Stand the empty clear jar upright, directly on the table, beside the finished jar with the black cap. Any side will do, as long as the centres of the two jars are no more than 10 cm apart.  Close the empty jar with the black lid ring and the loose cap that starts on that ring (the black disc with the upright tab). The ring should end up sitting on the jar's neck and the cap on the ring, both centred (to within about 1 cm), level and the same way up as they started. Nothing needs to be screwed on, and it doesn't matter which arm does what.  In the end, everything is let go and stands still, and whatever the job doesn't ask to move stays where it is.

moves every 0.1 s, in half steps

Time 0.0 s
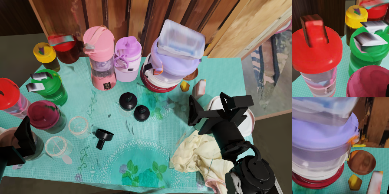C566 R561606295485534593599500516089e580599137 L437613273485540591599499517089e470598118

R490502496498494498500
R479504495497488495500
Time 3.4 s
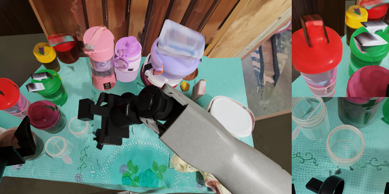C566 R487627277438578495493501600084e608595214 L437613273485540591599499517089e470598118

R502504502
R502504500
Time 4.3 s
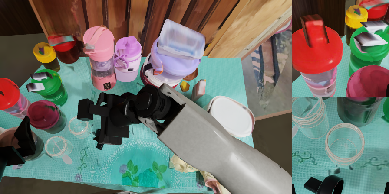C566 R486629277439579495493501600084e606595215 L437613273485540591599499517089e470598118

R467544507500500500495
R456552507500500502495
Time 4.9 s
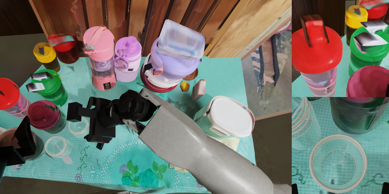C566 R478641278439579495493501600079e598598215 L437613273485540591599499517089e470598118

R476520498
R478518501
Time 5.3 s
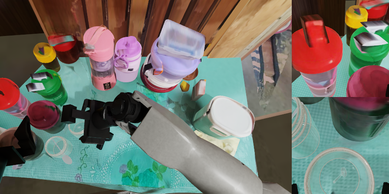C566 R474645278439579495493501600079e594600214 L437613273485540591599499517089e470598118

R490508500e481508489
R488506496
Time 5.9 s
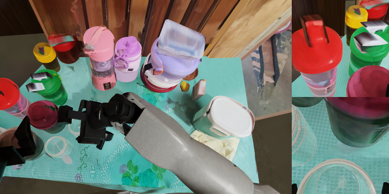C566 R471647278438578495493501600079e590601213 L437613273485540591599499517089e470598118

R492504499500500500495
R496502499500500500495
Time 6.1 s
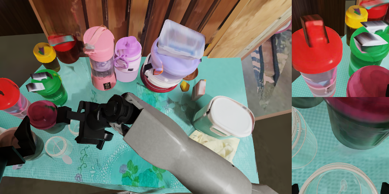C566 R471648278438578494493501600076e589601213 L437613273485540591599499517089e470598118

R500500500502500500490
R500500502502500500490
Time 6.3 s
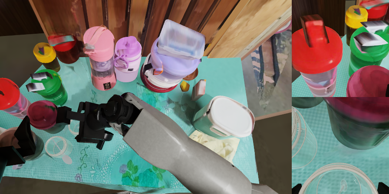C566 R471648278438579495493501600068e589601213 L437613273485540591599499517089e470598118

R500500502500500500490
R502500500500500500490
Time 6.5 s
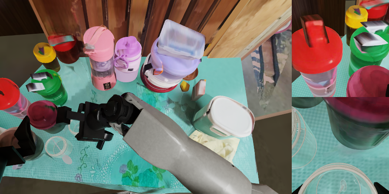C566 R471648278438579495493501600060e589601213 L437613273485540591599499517089e470598118

R500500500500500500490
R500500500500500500490
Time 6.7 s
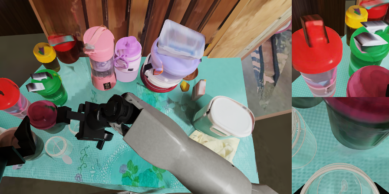C566 R471648278438579495493501600058e589601213 L437613273485540591599499517089e470598118

R500500500500500500495
R500500500500500500495
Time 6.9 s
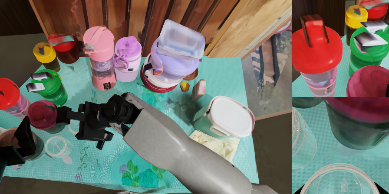C566 R471648278438579495493501600058e589601213 L437613273485540591599499517089e470598118

R500500500500500500495
R500500500500500500505
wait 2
R500482502
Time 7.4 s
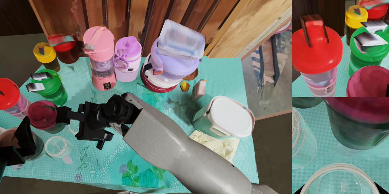C566 R471648278438579495493501600058e589601213 L437613273485540591599499517089e470598118

R500464500
R500430502
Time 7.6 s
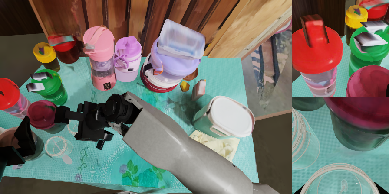C566 R470646277439579494493502600058e589601213 L437613273485540591599499517089e470598118

R499406504
R525406508504512503500
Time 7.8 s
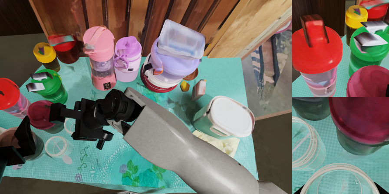C566 R471635277439579495493501600058e591600215 L437613273485540591599499517089e470598118

R548414514504526503500
R570458505500534500500
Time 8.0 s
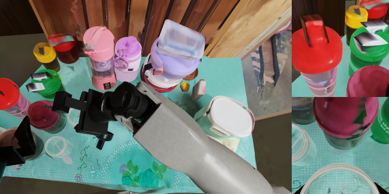C566 R476626281438578504505499600058e595600212 L437613273485540591599499517089e470598118

R577496490498536500500e527520405
R546510481496520499500e508518424
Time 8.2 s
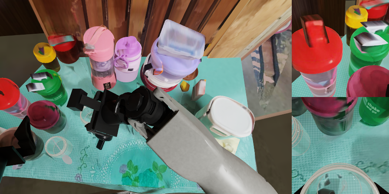C566 R484627281439579510515500599058e597601205 L437613273485540591599499517089e470598118

R547508483498524500500e504516420
R556496495500532502500
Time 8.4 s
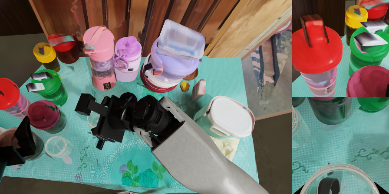C566 R489627280441579515524500597058e598603198 L437613273485540591599499517089e470598118

R543494499500524502500
R544504489498522502500
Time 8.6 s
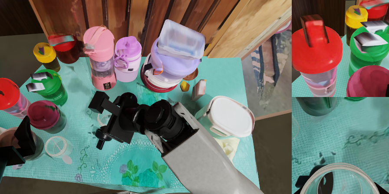C566 R495628281443580520533500595058e597604190 L437613273485540591599499517089e470598118

R552498494500530502500
R536494489499524504500e430518392
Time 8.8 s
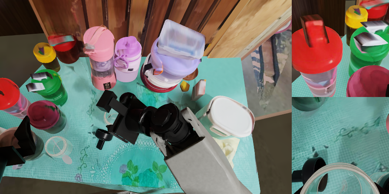C566 R500627282445580526541499591058e592606182 L437613273485540591599499517089e470598118

R543510484497528504500e436510393
R552516488497534506500
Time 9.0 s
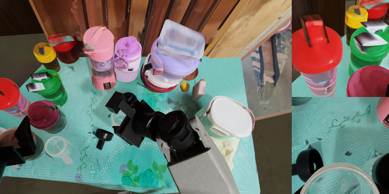C566 R505628281448579531550500587058e586606172 L437613273485540591599499517089e470598118

R536512489497522504500
R518534491498510502500
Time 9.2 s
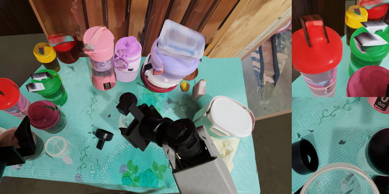C566 R509631280449579534556501583058e583606165 L437613273485540591599499517089e470598118

R504548499502504502500e450498458
R506556501502506500500e440498456
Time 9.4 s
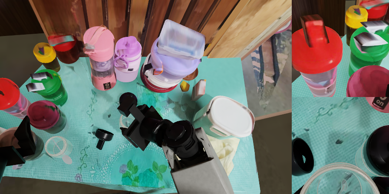C566 R511636281450579536558499582058e580606162 L437613273485540591599499517089e470598118

R501546492498506502500
R491532491
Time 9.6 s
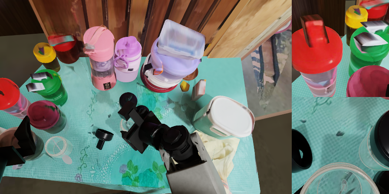C566 R510641280450579535558500581058e576606159 L437613273485540591599499517089e470598118

R496524499
R502524502e468498487
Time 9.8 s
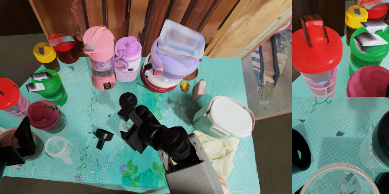C566 R510643280450579536558500581058e574606158 L437613273485540591599499517089e470598118

R498520500e464498486
R494516497
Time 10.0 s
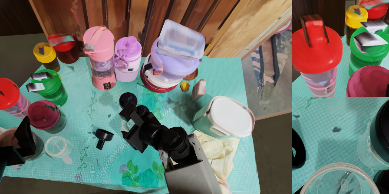C566 R511645280451579536559500581058e571605157 L437613273485540591599499517089e470598118

R494508497
R500508500
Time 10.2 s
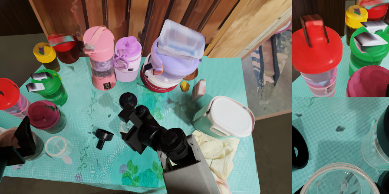C566 R510646280450579536559500581058e571605157 L437613273485540591599499517089e470598118

R500510500
R498512500e483498495
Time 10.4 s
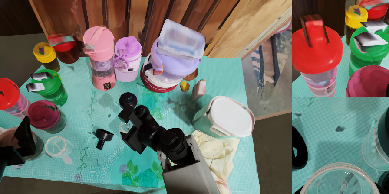C566 R510647280450579536558500581058e570605157 L437613273485540591599499517089e470598118

R496510499e481498495
R496506499
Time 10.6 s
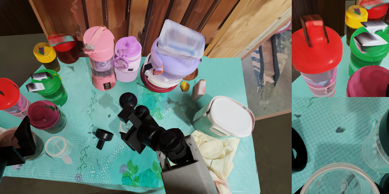C566 R510648280450578536559500581058e569605156 L437613273485540591599499517089e470598118

hold
hold
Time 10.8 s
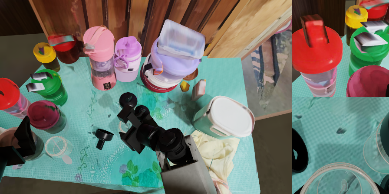C566 R509648280449578536559500581058e568605156 L437613273485540591599499517089e470598118

hold
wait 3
R502502498498500500517
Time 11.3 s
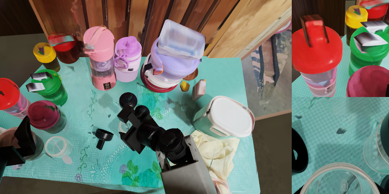C566 R509648280449578536559500581060e568605156 L437613273485540591599499517089e470598118

R502502498498500500517
R502500500500500500511
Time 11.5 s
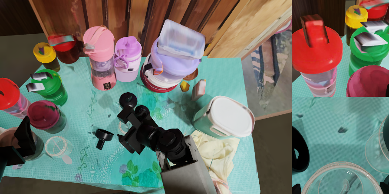C566 R509648280449578536558501581073e568605156 L437613273485540591599499517089e470598118

hold
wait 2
R511484494
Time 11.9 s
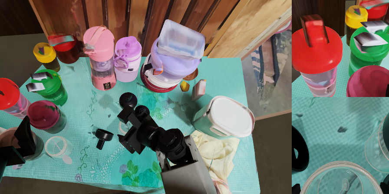C566 R509648280449578536558501581074e568605156 L437613273485540591599499517089e470598118

R520472487
R540450478
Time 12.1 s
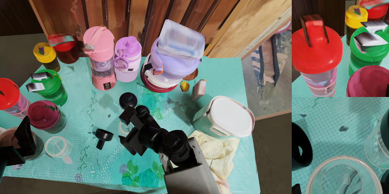C566 R511645278449578535558502581074e570605154 L437613273485540591599499517089e470598118

R557438474500498500500
R564454502506492503500
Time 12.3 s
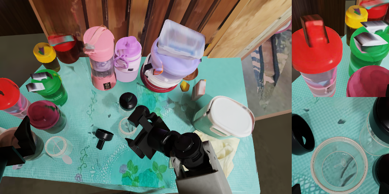C566 R517639276448578535557501582074e575604153 L437613273485540591599499517089e470598118

R564478530507488507500e531504519
R560492544507486509500e521506534
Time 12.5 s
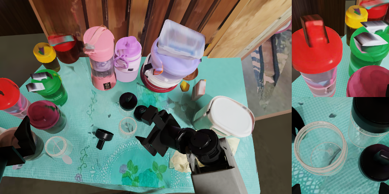C566 R525638279445576534554501584074e578605154 L437613273485540591599499517089e470598118

R532492531505492507500
R517494523503492507500
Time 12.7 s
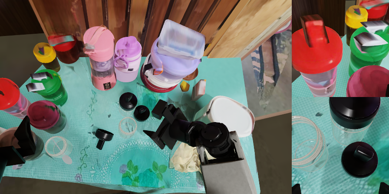C566 R528637282442574534552501586074e580605157 L437613273485540591599499517089e470598118

R521494523503490507500
R530498529505492505500
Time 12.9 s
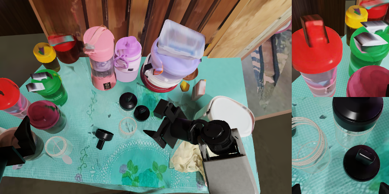C566 R529637284439572533549501587074e581605159 L437613273485540591599499517089e470598118

R532496531506494503500
R517496519503494505500
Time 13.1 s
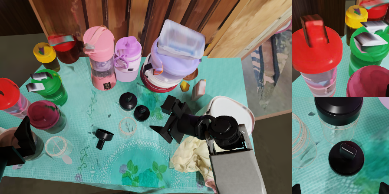C566 R533637287438571533547500588074e583606161 L437613273485540591599499517089e470598118

R508496511
R507496509502498502505
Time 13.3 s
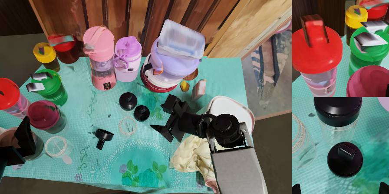C566 R533637288437570533546500589075e584606162 L437613273485540591599499517089e470598118

R509496509502496502505
R512496512
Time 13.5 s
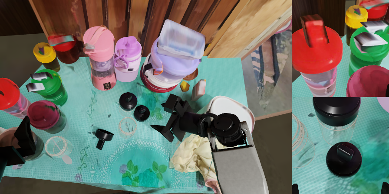C566 R534637288436570532545500589078e584606163 L437613273485540591599499517089e470598118

R514496514502496502500
R512496514
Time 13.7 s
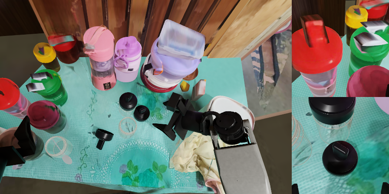C566 R535637289435569532544500590078e585606164 L437613273485540591599499517089e470598118

R509498509
R503496505
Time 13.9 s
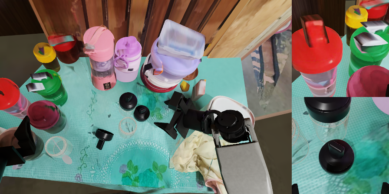C566 R536637290435569532544500590078e586606165 L437613273485540591599499517089e470598118

R498496502
R498496502
R498496502
R498496502
hold
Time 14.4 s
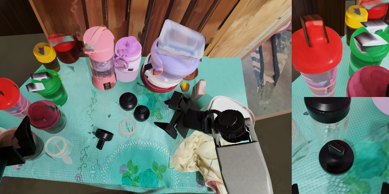C566 R536637290435569532544500590078e586606165 L437613273485540591599499517089e470598118

hold
hold
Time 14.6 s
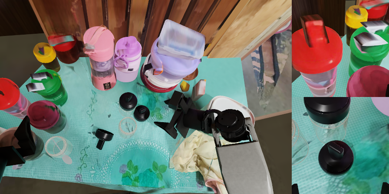C566 R536636290435569532544500590078e586606165 L437613273485540591599499517089e470598118

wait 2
R491512503
R481524507
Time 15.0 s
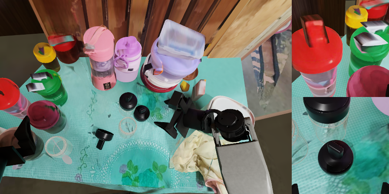C566 R536638291435569532544500590078e585606166 L437613273485540591599499517089e470598118

R466542513500500502495
R453552515502500502495
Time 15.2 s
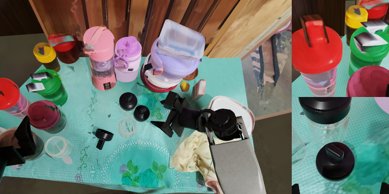C566 R533642292434568532544500590074e583606167 L437613273485540591599499517089e470598118

R464538511
R468534509
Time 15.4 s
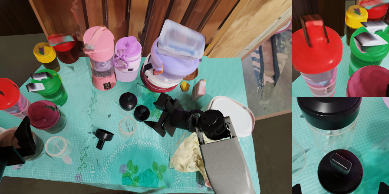C566 R528646293433568531543501590073e581607168 L437613273485540591599499517089e470598118

R472536514
R480534513
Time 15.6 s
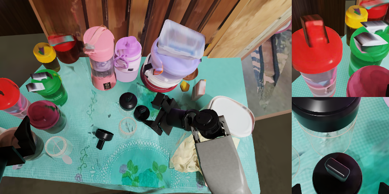C566 R527650294434568532544501590073e579607169 L437613273485540591599499517089e470598118

R480526509
R481524507
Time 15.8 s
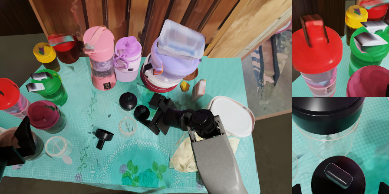C566 R525652295434568532544501590073e578607170 L437613273485540591599499517089e470598118

R482524509
R485520506
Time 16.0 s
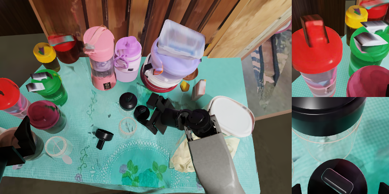C566 R524654296434568532544501590073e577607171 L437613273485540591599499517089e470598118

R490510502
R491508503
